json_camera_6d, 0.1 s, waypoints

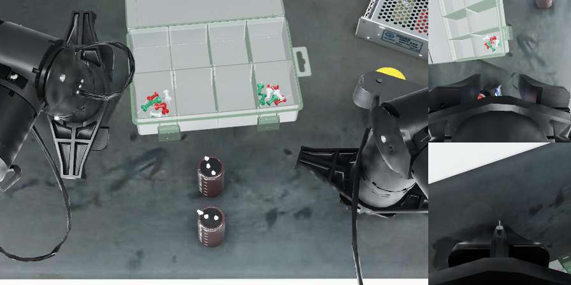R 157 63 893, -6 35 94, -95 -30 5, 7. L -122 -40 879, 13 10 99, -5 99 -9, 53. Camera 853, 0 -48 -88
{"right": {"position": [0.157, 0.063, 0.893], "rotation": [-0.298, 0.888, -0.350, -0.953, -0.300, 0.050], "gripper": 0.007}, "left": {"position": [-0.122, -0.040, 0.879], "rotation": [0.991, 0.042, -0.130, -0.054, 0.995, -0.089], "gripper": 0.053}}

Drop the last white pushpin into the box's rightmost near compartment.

{"right": {"position": [0.112, -0.026, 0.895], "rotation": [-0.144, 0.973, -0.183, -0.980, -0.166, -0.112], "gripper": 0.000}, "left": {"position": [-0.163, -0.001, 0.874], "rotation": [0.997, -0.008, -0.078, -0.006, 0.983, -0.183], "gripper": 0.060}}
